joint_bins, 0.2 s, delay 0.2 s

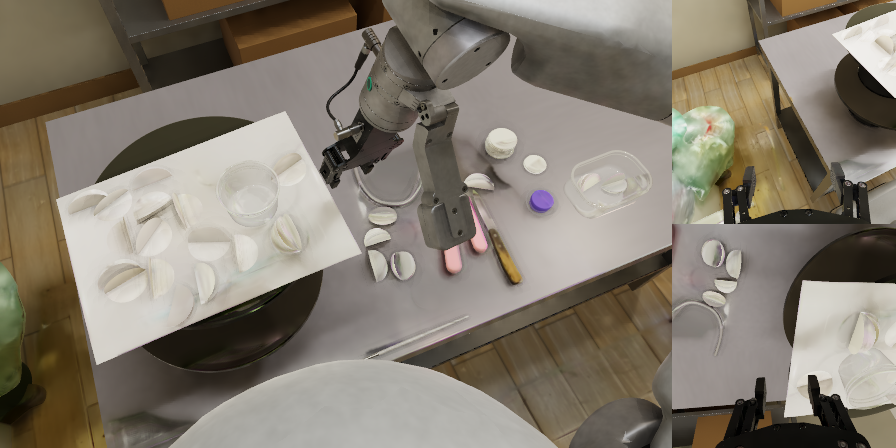R joints 134 48 -113 -104 15 -45 75, 399 -143 328, 21 15 -97, -15 98 12, 39. L joints 71 46 -107 -121 -57 58 -63, 258 434 372, 76 -30 -58, -36 -93 1, 71. Camera 94 3 833, 43 -18 -89, -38 -92 0

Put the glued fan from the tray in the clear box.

139 101 108 143 152 124 119 146 128 128 128 128 128 128 128 255
